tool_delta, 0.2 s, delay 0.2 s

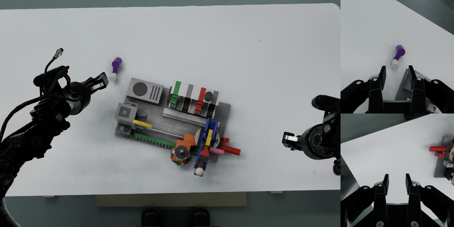R 327 1029 130, 1 100 4, -97 0 26, 35. L -208 1134 339, 28 75 59, 87 -46 16, 43. Camera 1243, 0 98 21, 100 0 0

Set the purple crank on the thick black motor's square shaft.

R500500500500500500501 L497516531511504550501
